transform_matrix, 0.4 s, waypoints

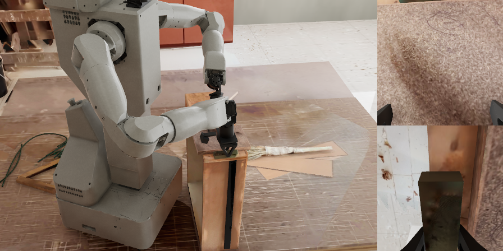R 495 -89 627, 6 4 -100, -47 88 0, 29. L 424 41 638, 29 -55 -78, -89 -45 -1, 89. Camera 800 -1386 1663, -28 78 -56, 94 34 0
right matrix: -0.878 -0.474 0.062 0.495 -0.473 0.880 0.035 -0.089 -0.071 0.002 -0.997 0.627; gripper: 0.029
left matrix: 0.342 -0.894 0.290 0.424 -0.703 -0.448 -0.553 0.041 0.624 -0.014 -0.781 0.638; gripper: 0.089

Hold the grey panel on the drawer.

right matrix: -0.879 -0.473 0.061 0.494 -0.472 0.881 0.035 -0.089 -0.070 0.001 -0.998 0.626; gripper: 0.044
left matrix: 0.357 -0.893 0.275 0.418 -0.714 -0.451 -0.536 0.047 0.602 -0.005 -0.799 0.626
